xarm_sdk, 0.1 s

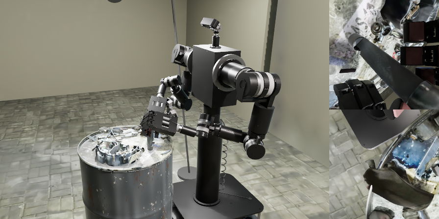R 318 -103 79, -43 62 -66, 86 5 -51, 110, tips -34 86 166, 45 203 221, 45 231 197, 42 249 165. L 458 96 176, 19 -94 30, -94 -9 32, 28, tips -24 -98 157, -25 -148 162, -41 -142 118, -40 -161 92. Camera 947 1677 872, -32 -88 -34, -94 34 0
right.set_servo_cartesian([318.3, -103.1, 78.6, -142.5, -33.7, 70.6])
right.set_gripper_position(798)
right.move_thumb(-34.3, 86.1, 165.9)
right.move_index(45.1, 202.6, 221.1)
right.move_middle(44.8, 230.8, 197.4)
right.move_ring(41.6, 249.2, 165.4)
left.set_servo_cartesian([457.8, 95.9, 175.8, 46.6, -64.2, 51.7])
left.set_gripper_position(197)
left.move_thumb(-24.3, -97.8, 156.6)
left.move_index(-25.1, -147.5, 161.9)
left.move_middle(-41.4, -142.0, 118.0)
left.move_ring(-39.8, -160.6, 92.1)

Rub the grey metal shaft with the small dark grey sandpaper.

right.set_servo_cartesian([294.4, -109.9, 68.6, -138.4, -35.0, 63.1])
right.set_gripper_position(850)
right.move_thumb(-35.7, 85.1, 166.7)
right.move_index(61.0, 207.6, 224.8)
right.move_middle(61.1, 236.0, 200.6)
right.move_ring(57.2, 254.6, 168.4)
left.set_servo_cartesian([459.8, 68.9, 175.7, 46.6, -64.2, 50.1])
left.set_gripper_position(188)
left.move_index(-24.6, -148.3, 162.5)
left.move_middle(-41.5, -141.6, 117.7)
left.move_ring(-39.7, -161.2, 92.5)
